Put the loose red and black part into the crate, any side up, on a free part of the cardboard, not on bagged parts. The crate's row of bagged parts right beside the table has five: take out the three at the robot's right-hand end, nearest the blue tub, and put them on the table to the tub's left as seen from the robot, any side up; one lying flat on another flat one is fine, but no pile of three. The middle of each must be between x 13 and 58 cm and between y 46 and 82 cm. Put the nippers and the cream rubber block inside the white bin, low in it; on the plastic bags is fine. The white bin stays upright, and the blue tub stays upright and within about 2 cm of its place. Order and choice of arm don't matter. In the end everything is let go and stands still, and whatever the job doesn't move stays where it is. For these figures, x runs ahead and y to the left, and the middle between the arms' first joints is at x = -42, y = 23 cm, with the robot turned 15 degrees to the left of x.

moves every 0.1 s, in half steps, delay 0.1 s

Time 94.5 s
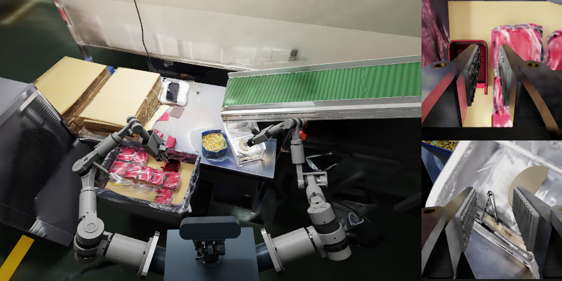C556 R552794442453585524565514575032e611763365 L438788410534594492477499403016e362730367

done
